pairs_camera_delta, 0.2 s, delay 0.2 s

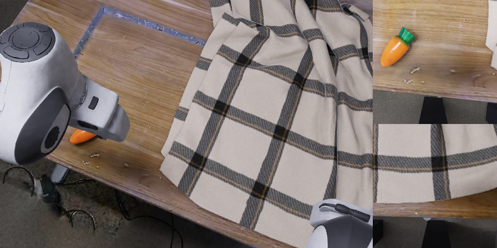R 287 192 668, -2 39 92, 93 35 -13, 78. L -198 4 768, -1 38 92, 95 29 -12, 78. Camera 991, 0 -37 -93

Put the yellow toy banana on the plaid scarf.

L: position x=-54 y=-35 z=+96 rotation rx=+0.3 ry=-3.9 rz=-9.5 grip=+1
